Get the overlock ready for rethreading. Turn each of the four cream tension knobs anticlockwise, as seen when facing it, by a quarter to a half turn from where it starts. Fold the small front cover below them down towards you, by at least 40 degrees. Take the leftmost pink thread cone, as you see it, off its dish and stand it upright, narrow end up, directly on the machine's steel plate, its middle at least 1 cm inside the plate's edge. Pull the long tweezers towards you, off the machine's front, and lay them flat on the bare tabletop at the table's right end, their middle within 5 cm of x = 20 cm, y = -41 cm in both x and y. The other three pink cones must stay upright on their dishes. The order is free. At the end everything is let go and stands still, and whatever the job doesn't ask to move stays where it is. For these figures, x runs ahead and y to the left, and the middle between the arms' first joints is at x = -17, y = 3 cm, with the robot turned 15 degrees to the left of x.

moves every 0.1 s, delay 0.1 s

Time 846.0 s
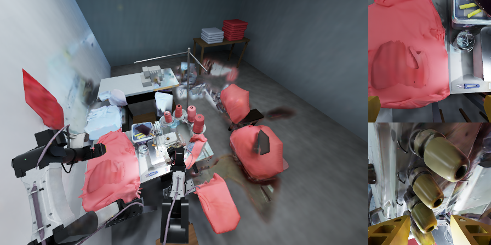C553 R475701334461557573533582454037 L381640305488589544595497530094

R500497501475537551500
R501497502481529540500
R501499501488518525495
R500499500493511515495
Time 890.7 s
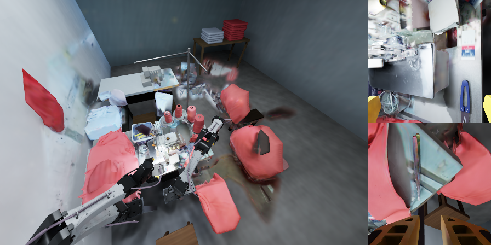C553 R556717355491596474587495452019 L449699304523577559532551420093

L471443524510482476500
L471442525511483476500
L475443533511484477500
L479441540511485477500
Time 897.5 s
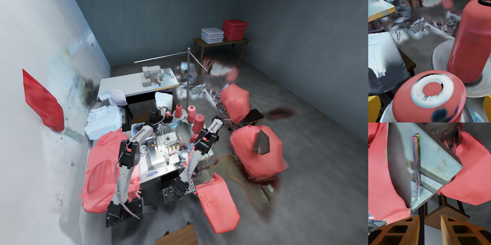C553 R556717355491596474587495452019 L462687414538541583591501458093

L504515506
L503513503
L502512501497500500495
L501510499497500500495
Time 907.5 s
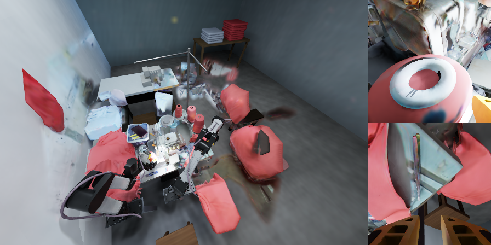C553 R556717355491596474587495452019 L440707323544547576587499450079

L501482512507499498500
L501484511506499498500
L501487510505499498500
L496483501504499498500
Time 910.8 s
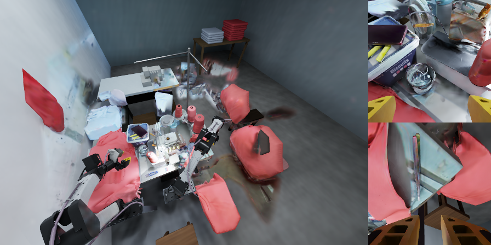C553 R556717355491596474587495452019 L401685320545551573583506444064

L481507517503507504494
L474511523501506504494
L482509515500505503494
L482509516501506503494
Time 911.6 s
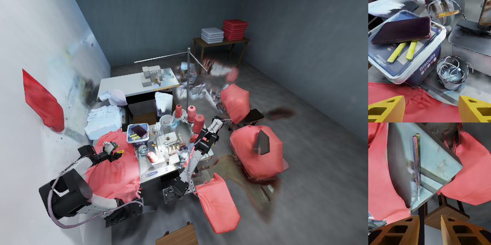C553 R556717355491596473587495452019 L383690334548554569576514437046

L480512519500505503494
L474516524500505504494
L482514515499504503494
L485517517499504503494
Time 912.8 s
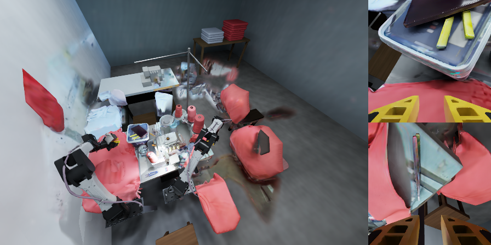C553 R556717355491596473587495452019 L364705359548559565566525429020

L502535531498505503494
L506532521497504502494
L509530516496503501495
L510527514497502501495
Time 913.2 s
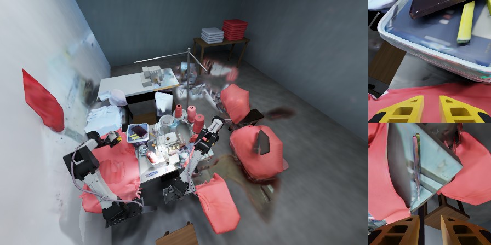C553 R556717355491596473587495452019 L362713368548560564563527427011

L510527515497502500495
L511526510496502499495
L511524507496501499500
L511522505496501499500
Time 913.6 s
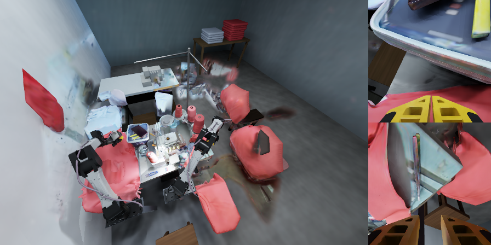C553 R556717355491596473587495452019 L363718372548561563561529426000

L512520505497501499500
L512520505497500498500
L512519504496500498500
L512520503496500498500
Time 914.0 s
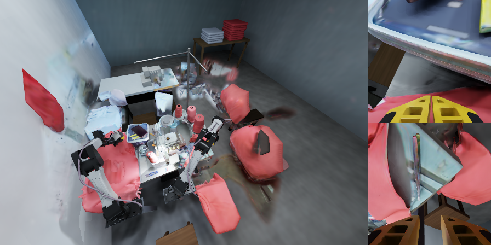C553 R556717355491596473587495452019 L363721374548561563560530426000

L512520503496500498500
L512517502496500498500
L511515501496500497500
L510512501496500498500
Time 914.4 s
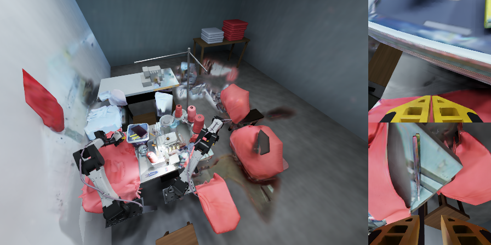C553 R556717355491596473587495452019 L364723375548561563560530426000

L510511500496500498500
L510511499496500498500
L510512499496500498500
L509511499496500498500
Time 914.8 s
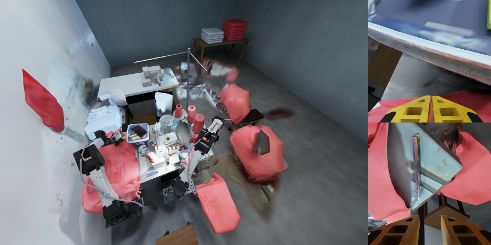C553 R556717355491596473587495452019 L364723376548561563560529426000

L506508498497499498500
L502504498
L500501498
L500501498
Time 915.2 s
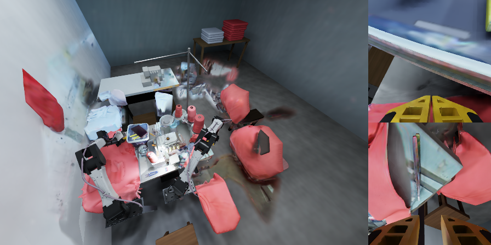C553 R556717355491596473587495452019 L366726376549562561561526425000

L500501498
L500501498
L500501498
L501501498
L501501498
hold
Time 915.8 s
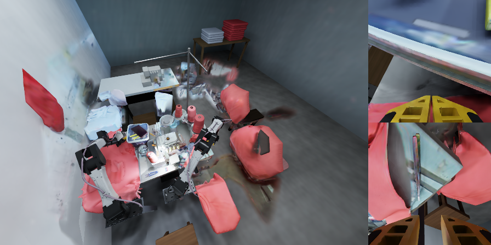C553 R556717355491596473587495452019 L366726375549562561561526425000

hold
L499498500
L499498500
L506499503
L513500504
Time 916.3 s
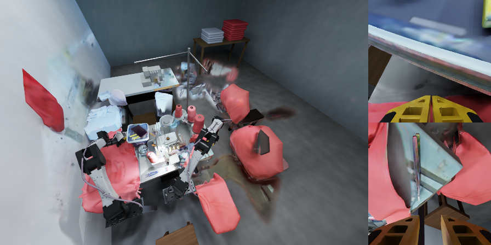C553 R556717355491596473587495452019 L367727375549562561561526425000

L518500505
L520497506
L516491507
L511488507
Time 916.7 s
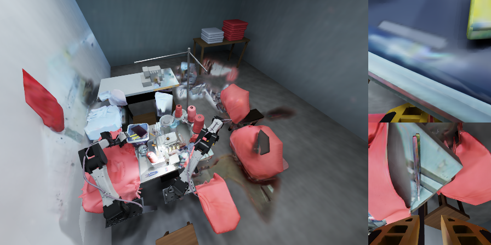C553 R556717355491596473587495452019 L372730375550562560561524425000

L509485508
L509482509502500502500
L510481509503500502500
L512480510503501502500
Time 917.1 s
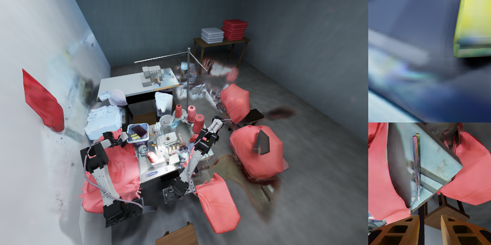C553 R556717355491596473587495452019 L374732376549563560562523425000

L512480509503501501500
L512480509503501501500
L512480509504501501500
L511480509503501501500
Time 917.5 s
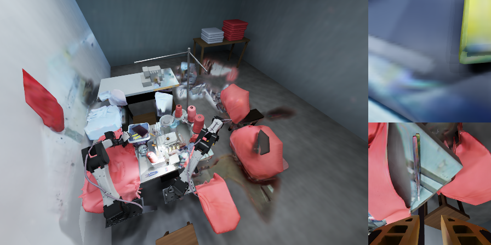C553 R556717355491596473587495452019 L377732376549563560562523425000

L509480509503501501500
L507480508503501501500
L505480508504501501500
L504480507504502501500
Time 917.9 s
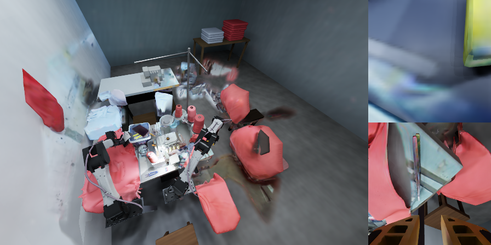C553 R556717355491596473587495452019 L378732377549564560562523425000

L504480507504502501500
L504480507504502501500
L504481507503502501500
L504486505
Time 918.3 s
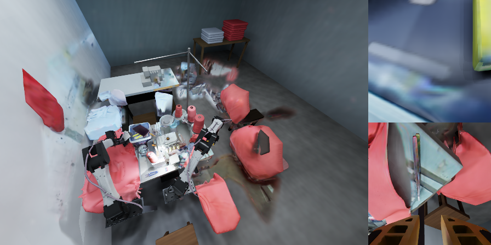C553 R556717355491596473587495452019 L379730378548563561562525425000

L502492504
L500496502
L499497502
L499497502
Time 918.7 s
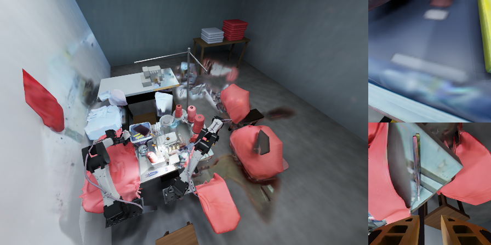C553 R556717355491596473587495452019 L380728378549563560561525425000

L499497502
L498497502
L498497502
L498498502
L498498502
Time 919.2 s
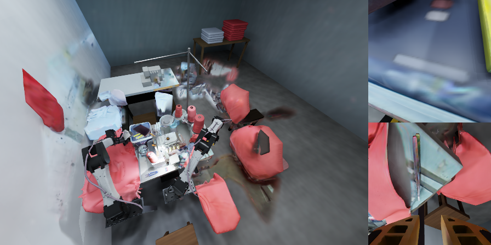C553 R556717355491596473587495452019 L380727378549563560561525425000

hold
hold
hold
L499502499
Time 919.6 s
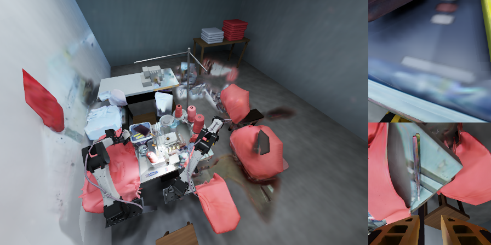C553 R556717355491596473587495452019 L379727379549562561560526425000

L500502499
L500502499
L499502499
L500502499
hold
L495502502
L491502506
L490502512
L492509513
L495521507497499498500
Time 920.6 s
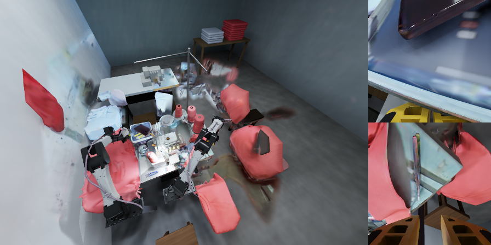C553 R556717355491596473587495452019 L378720383549561563559530425000

L500529501495499498500
L503530499494499498500
L505527499494499498500
L506525498494498498500
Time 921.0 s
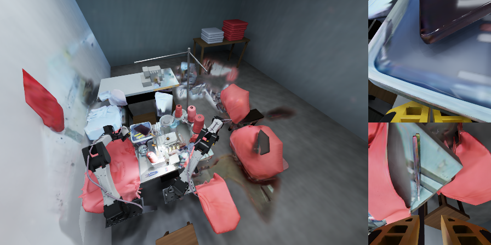C553 R556717355491596473587495452019 L376720386549560564559531426000

L507526496494498498500
L510527496494498498500
L512527497494499498500
L512529495493499498500
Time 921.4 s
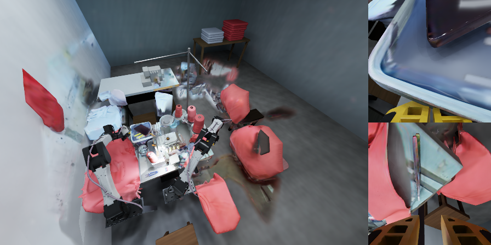C553 R556717355491596473587495452019 L376720387549559565560532426000

L512529494493499498500
L511529493493499498500
L510529493493499498500
L509529492492499498500
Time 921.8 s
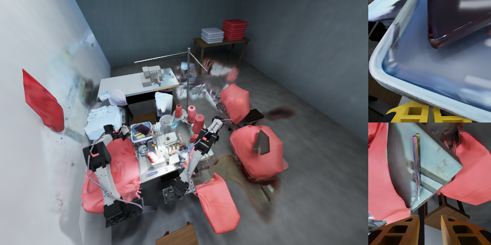C553 R556717355491596473587495452019 L377719388549559565560532426000

L509530492492499498500
L508529492493499498500
L506524493494499499500
L504515495496499499500
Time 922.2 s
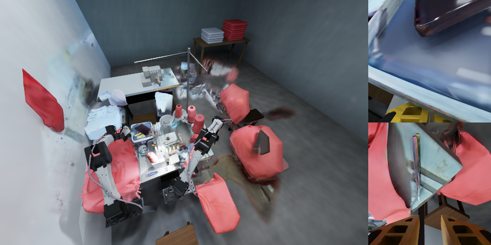C553 R556717355491596473587495452019 L379724387549561562560528425000

L499504498
L496498500
L495498500
L495497500
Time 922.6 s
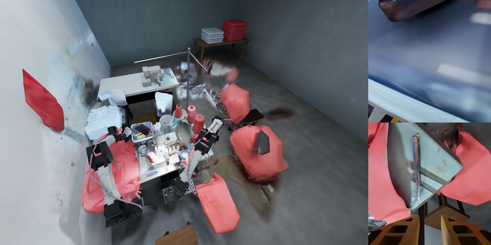C553 R556717355491596473587495452019 L381727386550562561561525425000

L496497500
L496497500
L497497500
L497497500
L498497501
L499497501
L499497501
L499497501
L499497501
L499497501
L499497501
L499497501
L500497501
L500498501
L490495493
L480493485
L473489478501501501505
L470483475503501501505
L477464475505502501511
